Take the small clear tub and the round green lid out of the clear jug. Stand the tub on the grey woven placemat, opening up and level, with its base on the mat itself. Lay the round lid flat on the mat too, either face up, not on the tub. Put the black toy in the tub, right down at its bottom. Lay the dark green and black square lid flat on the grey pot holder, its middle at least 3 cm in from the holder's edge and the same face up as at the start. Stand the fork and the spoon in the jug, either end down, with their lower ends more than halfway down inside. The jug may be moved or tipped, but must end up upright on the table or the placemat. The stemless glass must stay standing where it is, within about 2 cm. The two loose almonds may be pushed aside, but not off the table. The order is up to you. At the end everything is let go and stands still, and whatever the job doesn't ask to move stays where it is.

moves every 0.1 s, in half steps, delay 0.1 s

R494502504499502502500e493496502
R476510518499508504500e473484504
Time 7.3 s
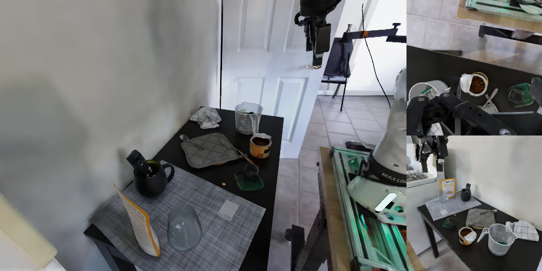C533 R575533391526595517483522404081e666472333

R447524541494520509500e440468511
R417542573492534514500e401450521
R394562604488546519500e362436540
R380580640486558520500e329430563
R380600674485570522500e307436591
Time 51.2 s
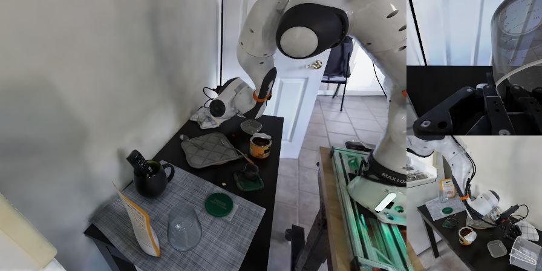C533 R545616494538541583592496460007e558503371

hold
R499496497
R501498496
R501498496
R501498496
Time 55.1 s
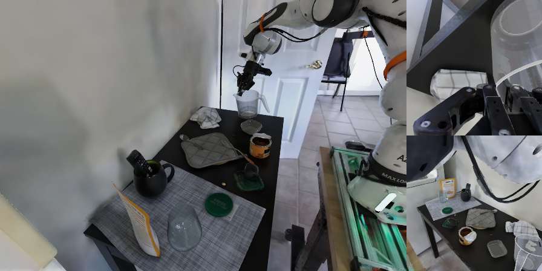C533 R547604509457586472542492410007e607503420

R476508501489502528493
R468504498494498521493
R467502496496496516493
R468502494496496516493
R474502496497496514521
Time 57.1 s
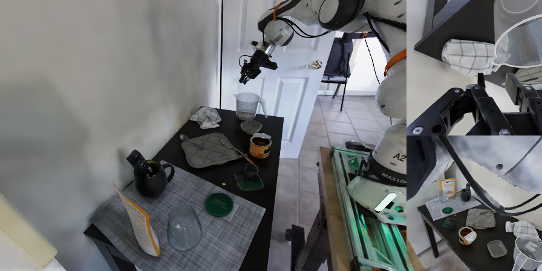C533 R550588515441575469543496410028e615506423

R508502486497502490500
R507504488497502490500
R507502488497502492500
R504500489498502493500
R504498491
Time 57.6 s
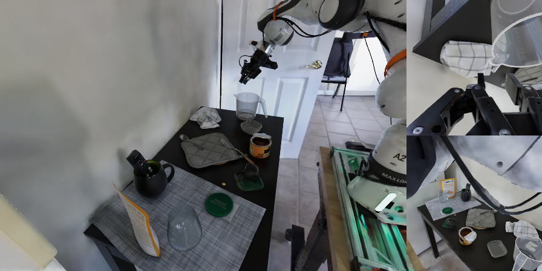C533 R550588514443575468542493409028e615506423

R504496495
R503496499
hold
R503504503
R502506505
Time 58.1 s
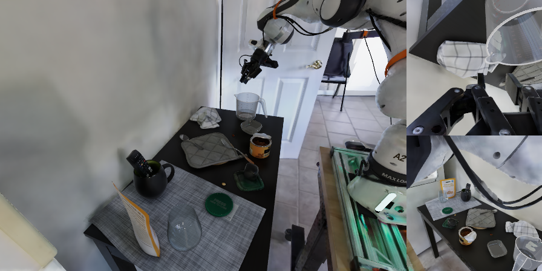C533 R551587513444576468542492409028e615504422

R502506507
R500504506
R498502506
R499500504
hold
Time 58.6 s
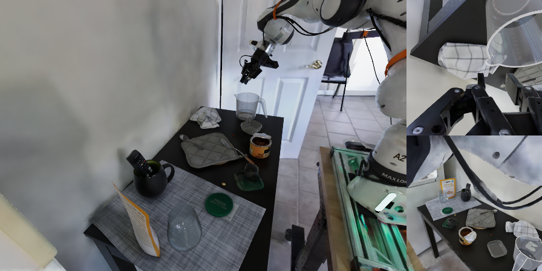C533 R551588513444577468541492409028e615504422

R497500501e499502502
R497502497499502497500e496500499
R495506491497504492500e493494495
R491508484493508486500e490488492
R491510475490514481500e486478486
R489510468489518474500e483468478
R490510460487522469500e481460473
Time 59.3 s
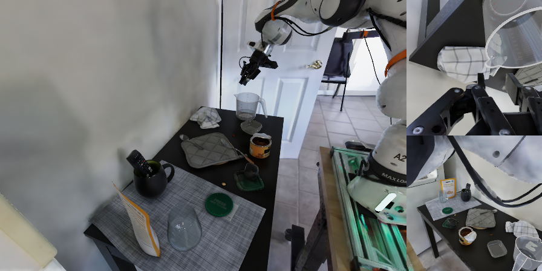C533 R550589512447579468537488408028e613503421

R491510451486526464500e479454466
R493510446487530463500e479448461
R495512442488534461500e478444457
R499510437489536457500e479440451
R501510432490540455500e480438447
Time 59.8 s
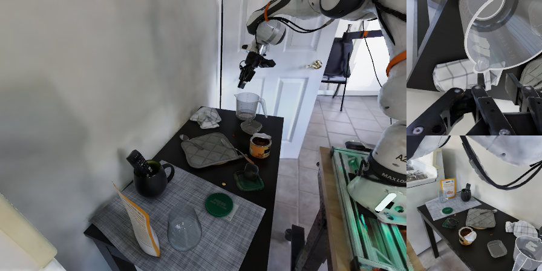C533 R547592505459586470517475405028e609497416

R503508428492542454500e482436443
R504506424496544455500e484434438
R507504423500544457500e485434434
R510504420502546458500e487434430
R513502419505546459500e489436429
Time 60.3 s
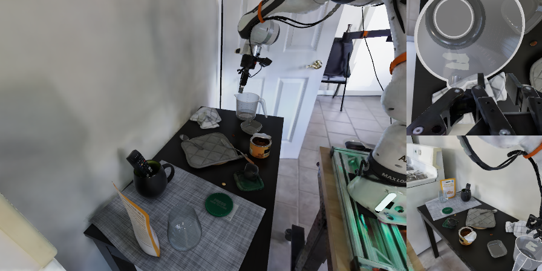C533 R545594493477594474486471406028e605488408

R515500420509548461500e493438426
R515498420512548464500e497440426
R515496420513546467500e502444425
R516494422516544470500e503446426
R515494424517544472500e507450428
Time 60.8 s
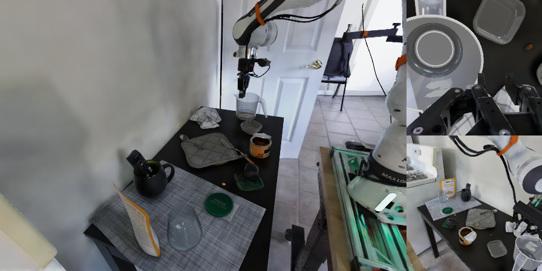C533 R545595480493598484455482413028e603478397

R514494426520542478500e508454430
R513494430518540481500e512458432
R514494432519538484500e513462434
R514494437518536488500e515466439
R512494442519532490500e516470444
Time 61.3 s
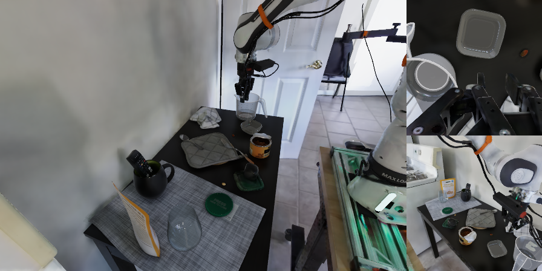C533 R546595468503600495434498425028e604471386

R512494447518528492500e516474448
R510494452516526493500e516478455
R508494458513522494500e515482461
R506494468512518496500e512484468
R505494476510514497500e511488477
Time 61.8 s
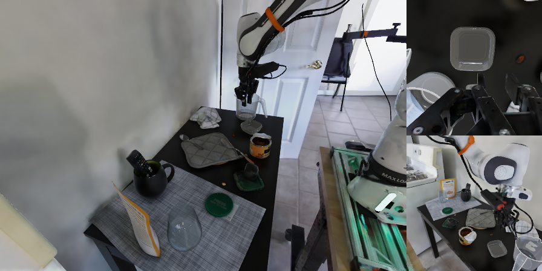C533 R547595459507600503423508436028e606467378

R504496484507512498500e508492484
R503496493504508500500e504496489
R501496498503506499500
R498496499
R497496501
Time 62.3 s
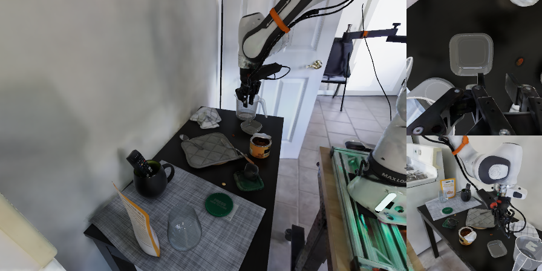C533 R548595456508600505420509440028e607466375

R497496501
R497496501
R499498502
hold
hold
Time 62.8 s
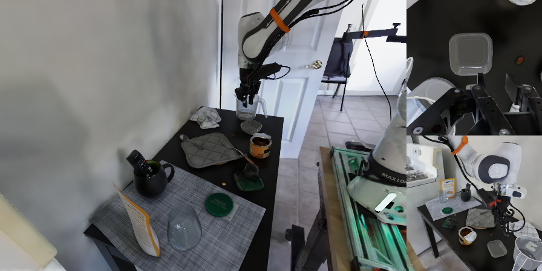C533 R548595456508599506419510442028e607466375

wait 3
R497530501500498500500
R498560499500496500500
R496582499
R496604500500494500500
R493610502
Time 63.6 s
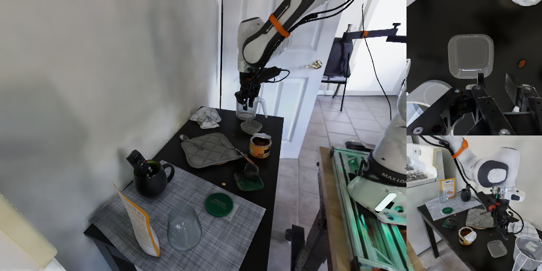C533 R548600456509599506420511440028e606467377

R493606502
R492580503
R496568505
R495556507
R496550509501498503500
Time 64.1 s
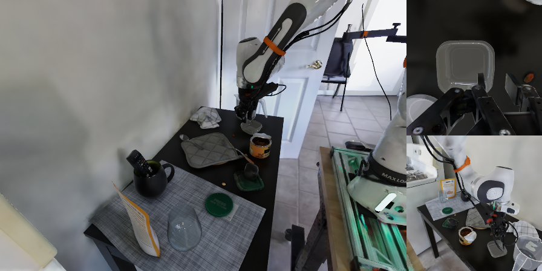C533 R548615455509599506422511439028e600472384

R496548509
R494544509
R495538507
R495536507
R494532509
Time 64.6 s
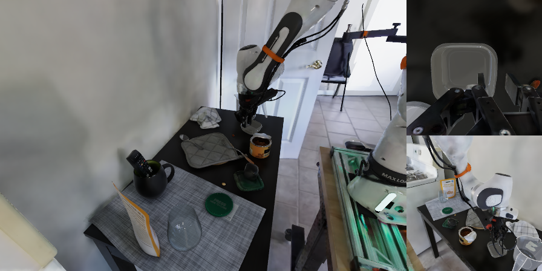C533 R549621455509599506422511438028e598475388

R494532509
R494530509
R494524509
R492520510
R492516510
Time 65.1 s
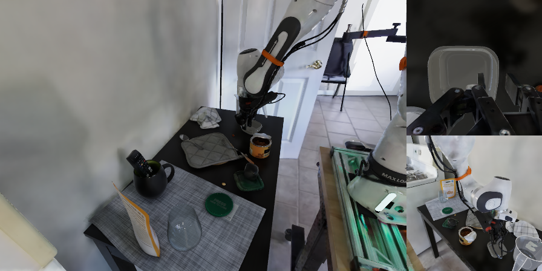C533 R549624455509599506422511438028e597476389

R492514510
R492512510
R493512508
R495512507
R496510505
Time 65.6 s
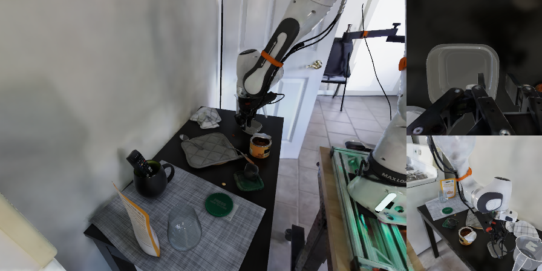C533 R548625456508599506422510438028e596477390

R499506504
hold
hold
hold
hold
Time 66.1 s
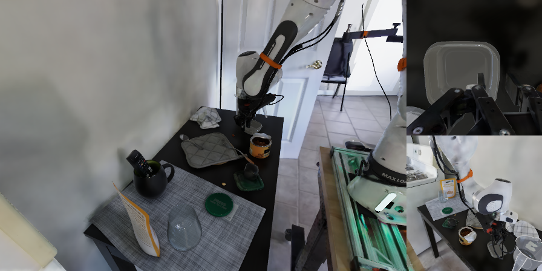C533 R548626457508599507422510438028e595478391

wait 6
R501498498500500500472
R501498498500500500472
R501498498500500500475
R501498498500500500485
R501498498500500500495
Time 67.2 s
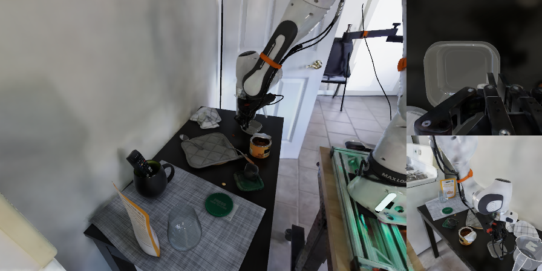C533 R548626457508599507422510438003e596477391

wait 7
R501482496
R501464498
R501440498
R504422495
R503400493
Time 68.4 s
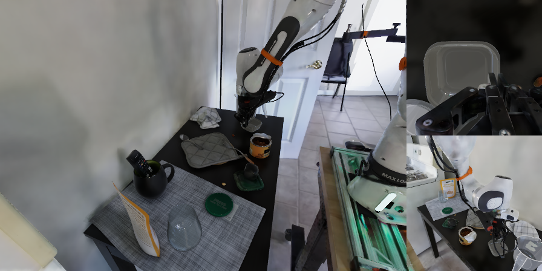C533 R548622457508599508422511439002e597475388

R504384489
R503374486
R504372484494498500498
R504408484493498502498
R501448486493498502498
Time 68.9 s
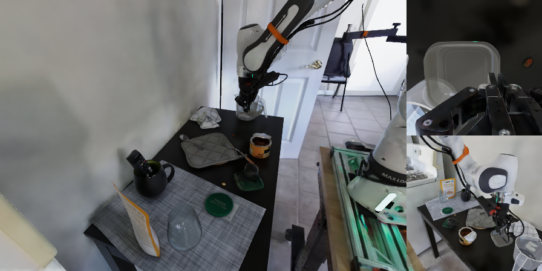C533 R548601458509599510421513439002e604468379

R501482487493498502498
R500504489491496501498
R497510490491496501498
R497508492491498501498
R495506496493498502498
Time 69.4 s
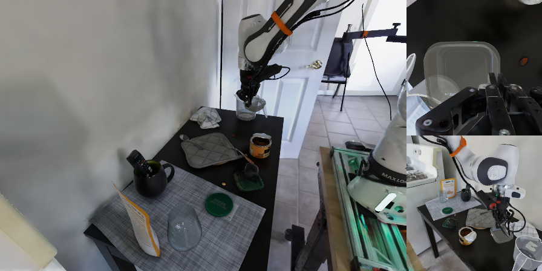C533 R549596456509599509422512439002e607466375

R496504500
R494502504
R495502507
R495502507
R496500505
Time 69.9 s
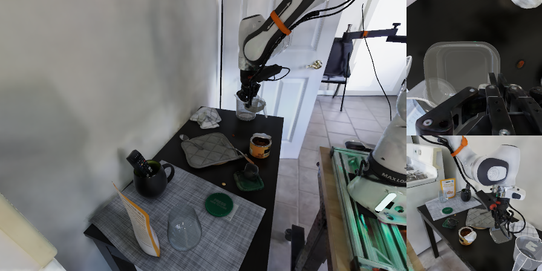C533 R548596456508599506422510438002e607466375

R497500503
hold
hold
hold
hold
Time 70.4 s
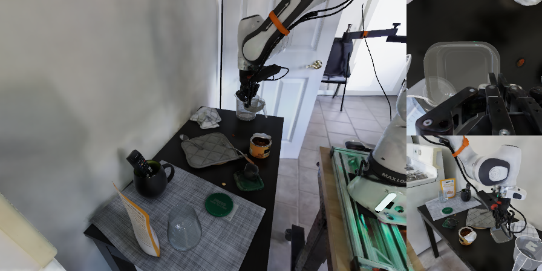C533 R548597456508599506422510438002e606467376

R485502490500498500498e496500499
R444506463500492500498e483504495
R383514420502484501498e462508493
R321524365503474499498e439516487
R276534306503468499498e417522476
R332528348503476499498e434520482
R332534320503474499498e425524472
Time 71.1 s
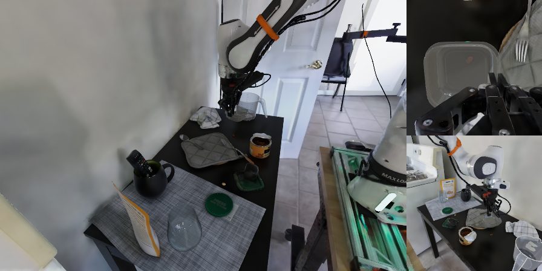C533 R522599435506600506432509427002e599468373

R340536290505470498498e421526460
R380528341505476498498e440522468
R377532294507472498498e432526454
R391534276507472498498e434526444
R402534257506470500498e436528434
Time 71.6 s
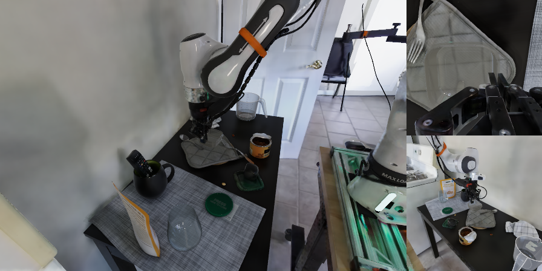C533 R495605396505600506447508416002e587472366

R423532270506474500498e444526435
R451524336506482500498e460520450
R474514423506490500498e476514473
R487506489506496500498
R495502519508500501498
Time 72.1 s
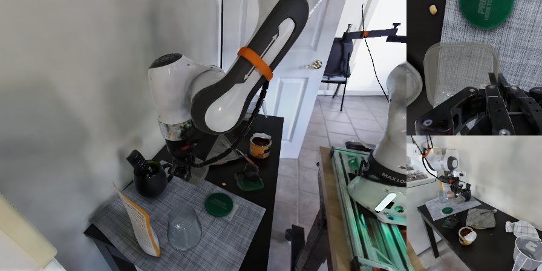C533 R484609358504600506460507409002e579476356

R497500523508502501498
R499500519506500500498
R499500514506500500498
R498500510
R500502506
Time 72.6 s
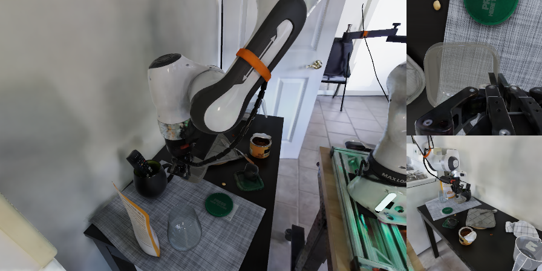C533 R483609360504600508460509409002e578476357

hold
hold
hold
hold
hold
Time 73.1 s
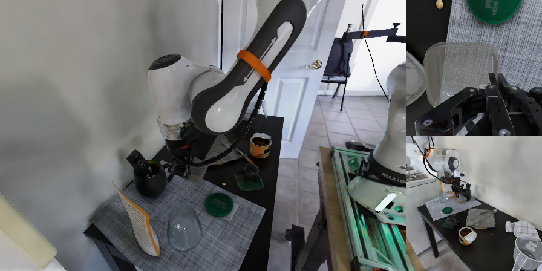C533 R483610361504599509460510409002e578476357

R496528490
R492556482
R488578476
R485584479
R482582484
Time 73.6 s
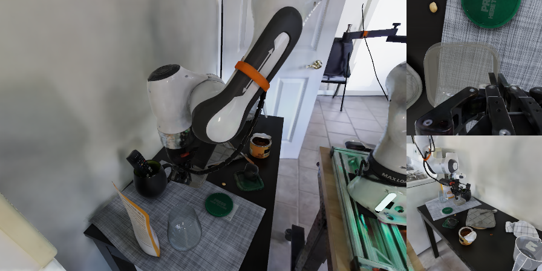C533 R484616359506599510460511409002e575478356

R483560493
R484542498
R485520500
R487508499
R490502498500500506526
